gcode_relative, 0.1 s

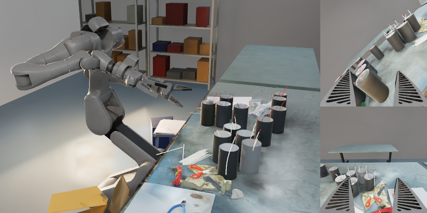R 443 -247 409, 93 3 -36, 2 -100 -3, 119. L 403 334 187, 97 -14 -21, -24 -72 -65, 119. Camera 952 -1670 884, -32 88 -34, 94 34 0

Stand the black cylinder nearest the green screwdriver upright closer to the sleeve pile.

T2 G91 G1 X5.5 Y8.9 Z-10.1 A-5.6 B-0.7 C0.4 S119.2
